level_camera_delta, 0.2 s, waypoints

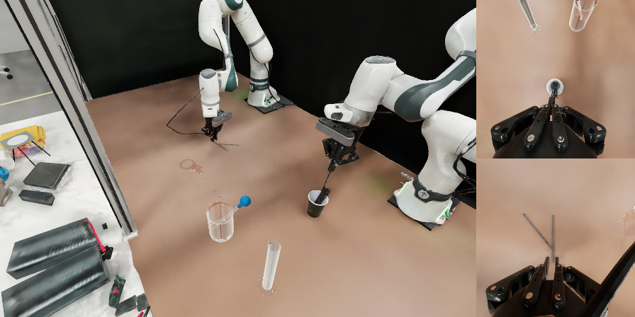R -130 762 1058, 0 100 0, -70 0 -72, 17. L 315 561 609, -15 98 -11, -56 1 83, 2. Camera 789, 0 65 76, 100 0 0

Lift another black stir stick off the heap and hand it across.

R499508499500500500499 L492536495500500500498
